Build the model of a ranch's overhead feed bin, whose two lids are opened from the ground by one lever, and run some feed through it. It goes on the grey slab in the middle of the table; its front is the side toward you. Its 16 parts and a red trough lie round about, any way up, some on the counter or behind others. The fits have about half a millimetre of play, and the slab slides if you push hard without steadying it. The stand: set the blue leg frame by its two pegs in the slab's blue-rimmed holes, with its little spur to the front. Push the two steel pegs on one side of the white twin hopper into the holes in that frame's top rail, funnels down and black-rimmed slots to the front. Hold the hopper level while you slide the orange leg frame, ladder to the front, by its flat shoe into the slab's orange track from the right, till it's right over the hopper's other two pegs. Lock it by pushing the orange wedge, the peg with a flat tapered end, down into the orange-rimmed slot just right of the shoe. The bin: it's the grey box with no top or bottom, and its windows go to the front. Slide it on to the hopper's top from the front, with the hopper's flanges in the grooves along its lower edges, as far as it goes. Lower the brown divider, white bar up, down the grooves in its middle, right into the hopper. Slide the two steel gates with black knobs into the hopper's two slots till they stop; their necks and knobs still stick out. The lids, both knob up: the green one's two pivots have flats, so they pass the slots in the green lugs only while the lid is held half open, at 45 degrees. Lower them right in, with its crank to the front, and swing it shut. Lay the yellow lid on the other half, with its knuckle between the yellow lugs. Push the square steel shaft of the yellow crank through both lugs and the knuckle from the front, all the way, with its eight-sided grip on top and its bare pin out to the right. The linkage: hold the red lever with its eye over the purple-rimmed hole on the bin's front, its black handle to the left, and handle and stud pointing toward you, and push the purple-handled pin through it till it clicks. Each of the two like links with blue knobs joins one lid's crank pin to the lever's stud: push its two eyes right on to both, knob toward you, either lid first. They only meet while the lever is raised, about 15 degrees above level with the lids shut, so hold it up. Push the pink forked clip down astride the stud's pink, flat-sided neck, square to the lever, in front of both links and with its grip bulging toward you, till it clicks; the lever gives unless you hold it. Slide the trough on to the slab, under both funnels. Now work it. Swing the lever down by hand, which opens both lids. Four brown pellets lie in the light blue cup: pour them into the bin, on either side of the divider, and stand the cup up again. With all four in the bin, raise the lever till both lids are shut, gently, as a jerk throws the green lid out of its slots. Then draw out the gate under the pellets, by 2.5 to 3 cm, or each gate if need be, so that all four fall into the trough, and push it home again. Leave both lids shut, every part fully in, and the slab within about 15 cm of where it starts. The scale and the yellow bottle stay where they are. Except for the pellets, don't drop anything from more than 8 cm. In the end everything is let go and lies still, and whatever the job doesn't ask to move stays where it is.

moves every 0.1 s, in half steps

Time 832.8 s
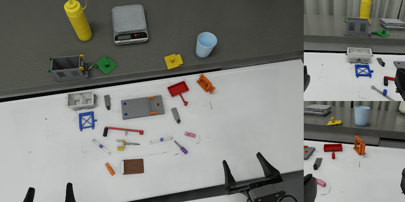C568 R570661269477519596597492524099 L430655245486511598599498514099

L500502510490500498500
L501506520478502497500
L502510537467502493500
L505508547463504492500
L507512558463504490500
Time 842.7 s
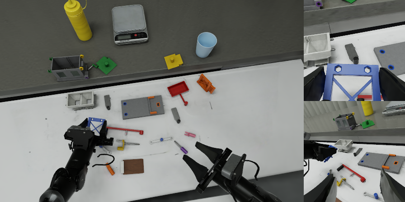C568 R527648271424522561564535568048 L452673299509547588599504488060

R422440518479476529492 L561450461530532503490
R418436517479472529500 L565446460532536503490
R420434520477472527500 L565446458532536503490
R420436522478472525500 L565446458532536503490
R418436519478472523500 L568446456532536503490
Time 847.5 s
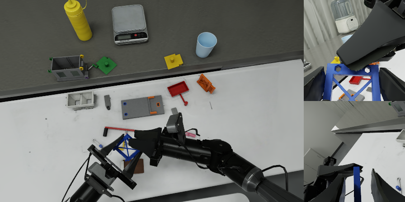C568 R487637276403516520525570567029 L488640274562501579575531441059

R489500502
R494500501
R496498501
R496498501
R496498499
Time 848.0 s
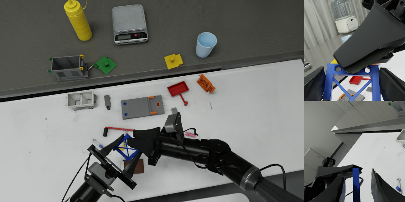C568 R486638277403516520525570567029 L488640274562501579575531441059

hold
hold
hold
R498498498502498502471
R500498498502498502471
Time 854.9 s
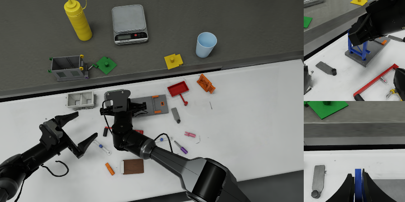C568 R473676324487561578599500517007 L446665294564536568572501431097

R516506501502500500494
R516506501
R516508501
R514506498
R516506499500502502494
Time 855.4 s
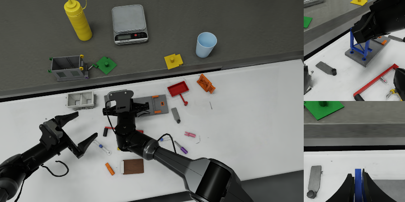C568 R475676324486559579599500517007 L446665294564536568572501431097

R512508500
R510508500
R508510499
R506510499
R506510499
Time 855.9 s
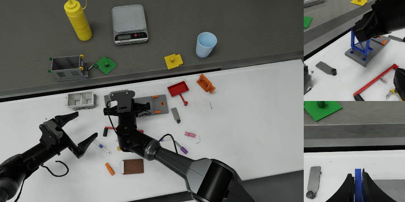C568 R475675324486559580599501517007 L446665294564536568572501431097

R506510499
R506510501
R504506501
hold
hold
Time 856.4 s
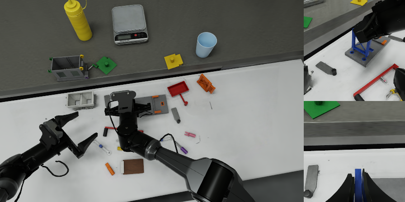C568 R476677324487560579599500516007 L446665294564536568572501431097

hold
hold
R498498500
R496498497500498500494
R494498497
R494498497
R496498497
R496498497
hold
hold
hold
hold
R496500497
R496500497498498502494
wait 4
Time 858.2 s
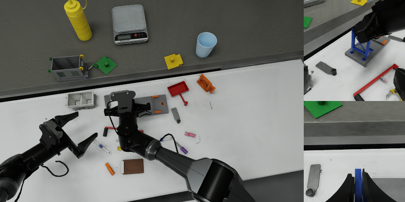C568 R476676324485560579598501518007 L446665294564536568572501431097

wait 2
R500504500
hold
R500506500
R502506500
R502508500
R502508500
R502508500
R502510502
R502512502
R502512502
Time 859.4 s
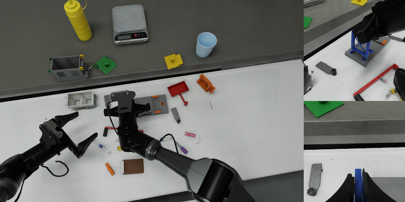C568 R475677323484560578598502518007 L446665294564536568572501431097

R504514503
R504518503
R504518503
R504518503
R504520503
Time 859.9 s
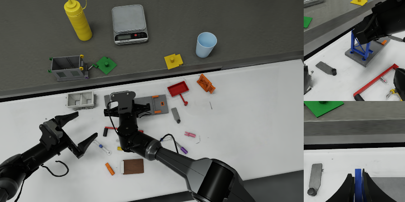C568 R475677323484560579598503518007 L446665294564536568572501431097

R504522503
R504522503
R504522503
R504522503
R504520503
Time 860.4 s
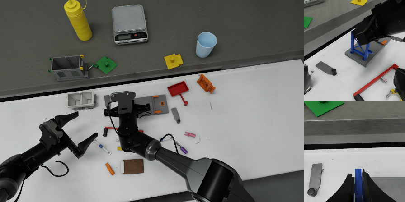C568 R475678323484560579598503518007 L446665294564536568572501431097

R504520503
R504516503
R504510503
R504508503
R502508500
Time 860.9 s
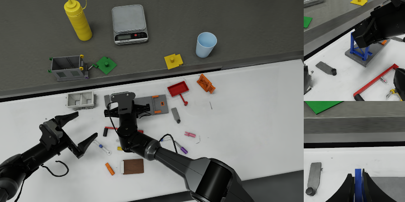C568 R475679323484559579598502518007 L446665294564536568572501431097

R502506500
R504506501
R502506500
R502506500
R502506500
R502504500
R502504500
R502504500
R502504500
R502504500
R502504500
R502504500
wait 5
R502504500
R504506501
R504508501
R506508501
R506510501498500498494
R506512499
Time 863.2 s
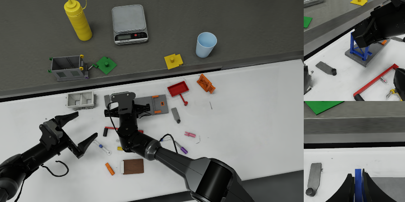C568 R475679324484559579598502519007 L446665294564536568572501431097

R506512499
R506512499
R506512499
R506512499
R506510499
R506510499
R506512499
R506512499
R502504498
R498498500500500500494
R498498500500500500514
R498500500500500500510
R498500500500500500506
R494480499
R490466498505498507500
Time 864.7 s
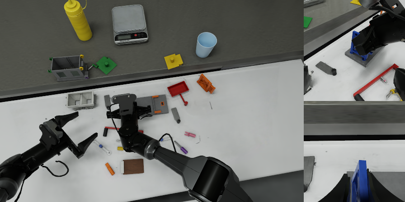C568 R476684324486562578598500518017 L446665294564536568572501431097

R490462498505498507500
R491456492505498507500
R492452487503498505500
R496448477
R503448470
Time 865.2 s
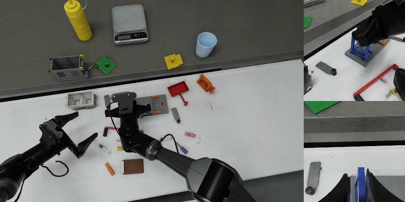C568 R476678323484560578598503518017 L446665294564536568572501431097

R534460479501496496500
R562472494500492490500
R566486505498490489500
R572492518500486490507
R574496520499482492507
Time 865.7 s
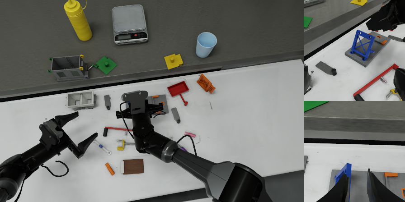C568 R488673321483563576597498523021 L446665294564536568572501431097

R578500519499478492505
R552500514499484494500
R551500512499482494500
R557504509499480496500
R573508512499476496500
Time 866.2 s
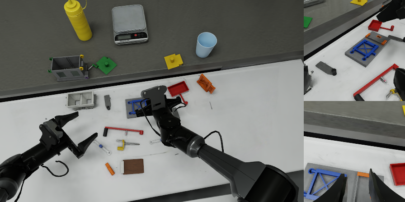C568 R503673324477564573594494534024 L446665294564536568572501431097

R551508510498482498500
R551508510500482500508
R555508509500480502508
R569510509500478502500
R547510508498484502500
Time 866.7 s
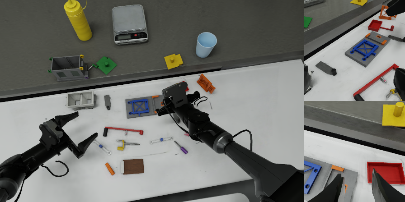C568 R516673327470564571589493544031 L446665294564536568572501431097

R548510506499484504505
R554510507499482506505
R569512509498482510500
R545510507499488508500
R543508507500488510500
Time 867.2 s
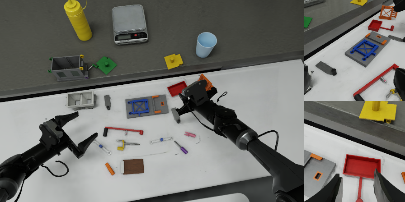C568 R531673329463563569584491554035 L446665294564536568572501431097

R551508510502488512500
R565508512501486516500
R543506509499492516500
R541508509499494516507
R547512510501494518507
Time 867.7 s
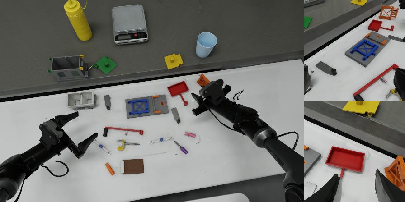C568 R544674331456559567579491560040 L446665294564536568572501431097

R563514514503492521500
R570522517500494522500
R563530514498496522500
R550528514498498522500
R538522514500498522500
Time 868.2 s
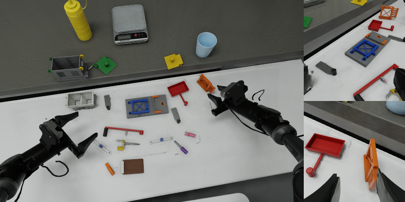C568 R560677333451557566577492564041 L446665294564536568572501431097

R528516515500500522500
R520510515500502522500
R513506518500502522500
R507502519502504523500
R505500519502504523500
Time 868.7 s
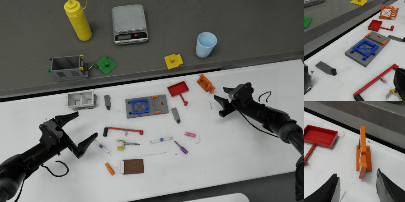C568 R567681333449556565576494564041 L446665294564536568572501431097

R503500519502504523500
R505498519502504523500
R505498519502506523500
R499496518503504521500
R493494517503504521500
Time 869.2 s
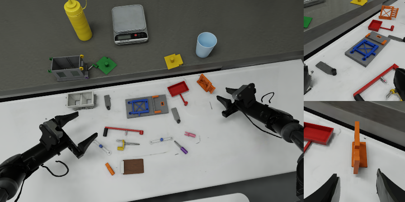C568 R569682334448555566577495564041 L446665294564536568572501431097

R491490517503504521500
R489490517503504521500
R489490517503504521500
R487490516503504521500
R490490515501506516500
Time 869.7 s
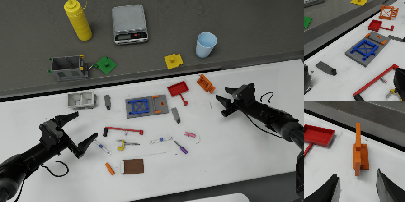C568 R569683334446553565576498565041 L446665294564536568572501431097

R496490512502506512500
R499492508503504509500
R497494504
R500496502
hold
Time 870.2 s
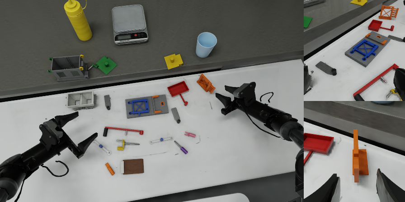C568 R568681336445550567578501563041 L446665294564536568572501431097

hold
hold
R491508509500500500487
R481516519500500500487
R474522524500498498492
R474526524
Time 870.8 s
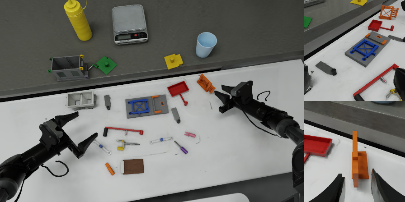C568 R567683338445549567578502563029 L446665294564536568572501431097

R483520518
R488516514
R490514513
R488514512
R491510509
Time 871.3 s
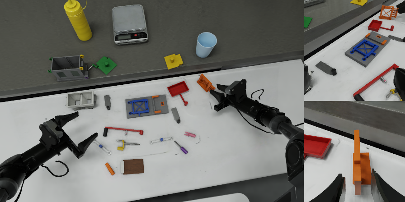C568 R563687341444549567578502563029 L446665294564536568572501431097

R492508509
R491508509
R491508509
R491508509
R491506507
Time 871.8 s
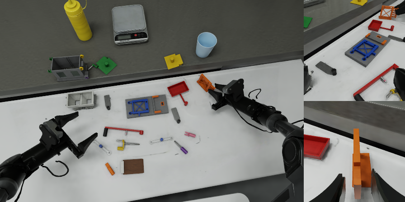C568 R562689343445550567578502563029 L446665294564536568572501431097

R493502505
R495500503
R496498501
R496498499
R496498499
R496498499
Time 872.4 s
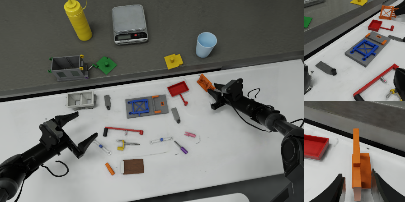C568 R562690343445550567578502563029 L446665294564536568572501431097

R496498499
hold
R500496500
R500496500
R500496500
R500496500
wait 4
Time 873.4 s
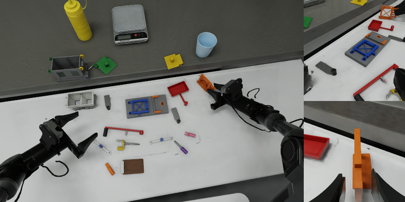C568 R561690343445550567578501563029 L446665294564536568572501431097

R500500500500500500472
R500500500500500500472
R500500500500500500486
R500500500500500500493
R500500500500500502493
R500500500500500502493
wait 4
R500490500 L492504509501490504494
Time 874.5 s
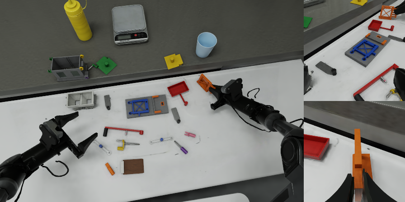C568 R561690343445550567578501563008 L445665294564536568573500431096

R500480500 L483506518503480507494
R498466498 L471510528504468513489
R497454495 L466506535507464519492
R477450482502510500493 L466504535506462523488
R458454469500518500493 L464502535504462525491
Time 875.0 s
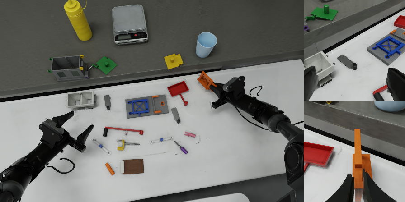C568 R560682342446549568579500562008 L439668299544540580586507449078

R464474472498516500493 L474500522503474519495
R462490470498516502493 L474498522501474520491
R465498468498518502493 L474498524498472522492
R463504464498522500493 L469498529494466525488
R463504466498520500493 L465498531492464523491
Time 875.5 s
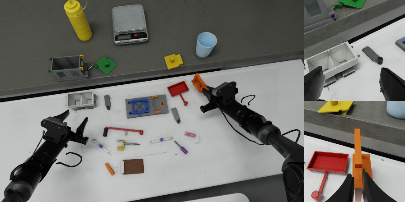C568 R550678335454549574585501553008 L433672304520548586593517469061

R467506468498518500493 L462488536491464521488
R468506471498518500493 L461478542491466519492
R470508471496516499493 L465474543486468514488
R470508471498514500493 L467478543482470509491
R472506473498512500493 L469484540479472503492
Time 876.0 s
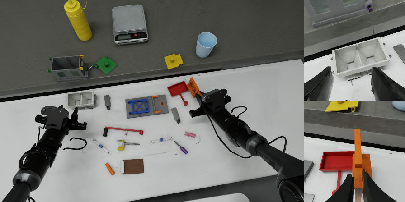C568 R545679330463550578591501542008 L425671310496557582597521490044

R472506475500512500493 L470486538478474498500
R472504475500510498493 L470488536477476492500
R472504475500510498493 L468486535478478488500
R472504475500510498493 L470488534478484484500
R472504475501510496493 L469490531479486480500
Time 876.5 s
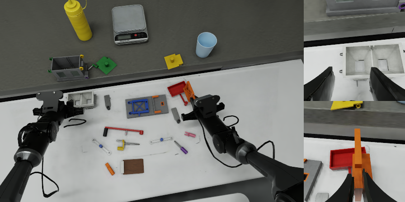C568 R539679325472551581595503531008 L419674318487574566599508510040

R470504475501510496493 L466502521479490480500
R468502475503508496493 L468512511479492480500
R466500474505508497493 L479502505487498492500
R464498474505510497493 L488486502496504499500
R464500472505510495493 L493472503501506506500
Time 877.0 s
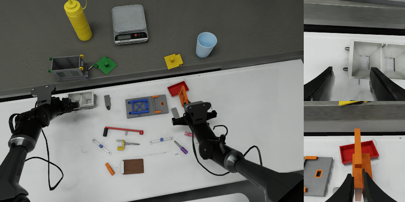C568 R532679319479552583597504522008 L415680319494582556598496517040

R468502475503508492493 L495468503503506509500
R469500481503504492493 L493468503503506509500
R475500490505500493493 L493470503503506509500
R477500494505498493493 L495472503503506509500
R477502494505496493493 L496478501503504507500
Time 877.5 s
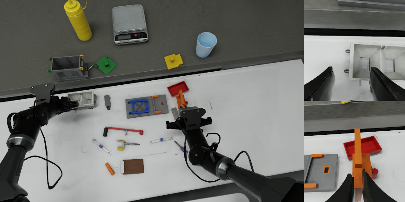C568 R529679315485552584599504515008 L414678320493582557599498515040

R475504494503496492493 L498484500
R473506492503494492493 L500490500
R473506492504494490493
R475506494504494490493
R478506498504492490493
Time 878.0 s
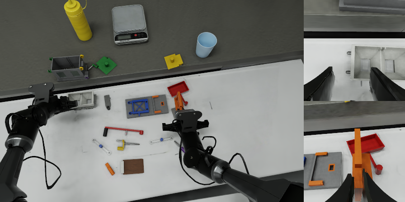C568 R527679313487552585599504512008 L414676320492582557599499514040

R484506501506492491493
R485506504506490491493
R485506504505490493493
R484506501503490492493
R484506501503490492493
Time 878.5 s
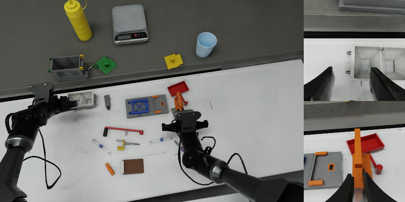C568 R526679313488552585599503512008 L414676320492582557599499514040

R486504502503490492493
R489500502503492494493
R493498503
hold
hold
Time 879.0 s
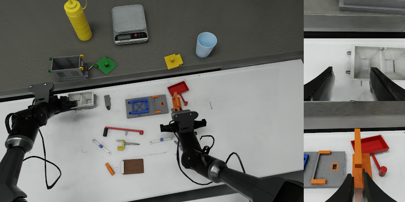C568 R524679313486551585599500516008 L414676320492582557599499514040

hold
hold
L499514508500500500486
L497528516500500500486
L497540522500500500493
L497546522
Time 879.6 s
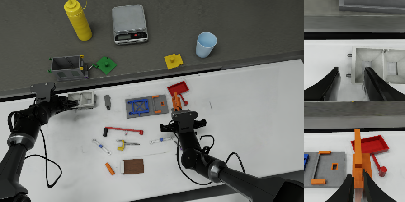C568 R524679313486551585599500516008 L413679321492582557599500514026

L497536516
L499528516
L501524516
L501524516
L502520512
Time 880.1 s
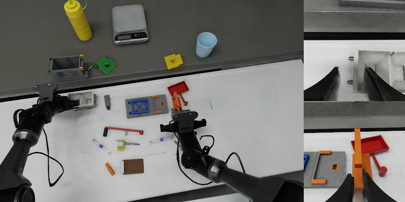C568 R524679313486551585599500516008 L413684323492582557599500514026

L502518512
L504518513
L504518513
L504518511
L504518511
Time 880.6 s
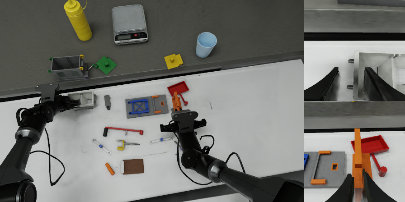C568 R524679313486551585599500516008 L412687325492582557599500514026

L505512509
L505508507
L505506505
L505506505
L505506505
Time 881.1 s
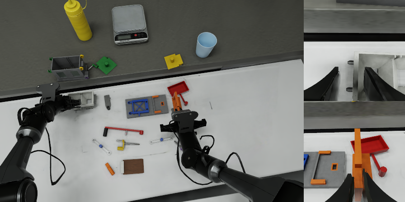C568 R524679313486551585599500516008 L412688325492582557599500514026

L503504505
L502502502
hold
hold
hold
